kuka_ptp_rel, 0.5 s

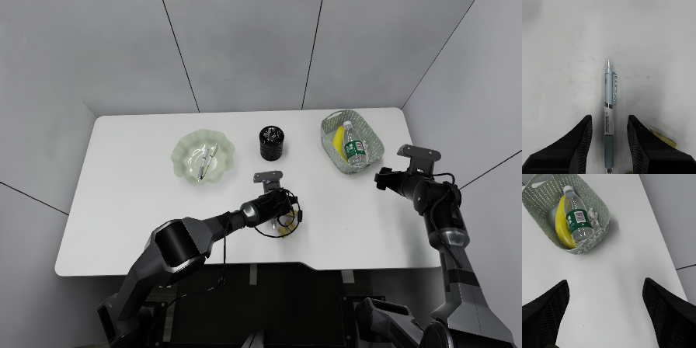R joints -12 74 -51 -2 37 3, 319 -381 221, 55 -13 -82, -24 -97 -1, 73. L joints -55 131 -97 25 53 -77, 323 -57 46, 34 4 -94, 12 -99 0, 33. Camera 17 -36 899, 43 1 -90, -2 -100 -2

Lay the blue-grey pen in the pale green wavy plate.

R: GRIP(73.2)
L: PTP_REL {A1 0.07, A2 1.76, A3 1.16, A4 0.97, A5 -2.69, A6 -1.51}
L: GRIP(33.0)
